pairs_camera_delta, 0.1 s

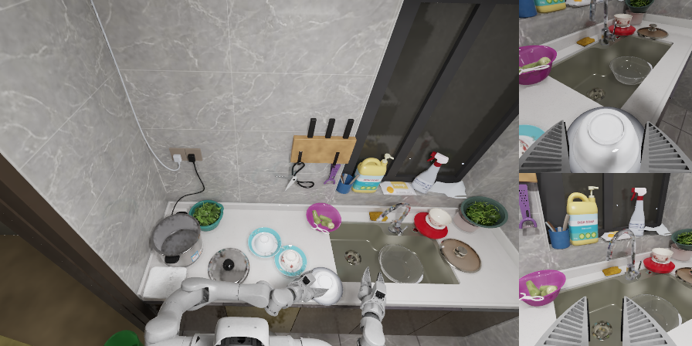R 514 451 1130, 41 -35 84, 90 32 -30, 42. L 290 532 1230, 67 8 74, 56 60 -57, 97. Camera 1420, 2 -70 -71

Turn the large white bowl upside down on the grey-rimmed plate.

R: position x=+0 y=+0 z=+0 rotation rx=-0.1 ry=+0.0 rz=-0.1 grip=+1 | L: position x=-18 y=-3 z=-21 rotation rx=-0.1 ry=+0.1 rz=+0.4 grip=+1
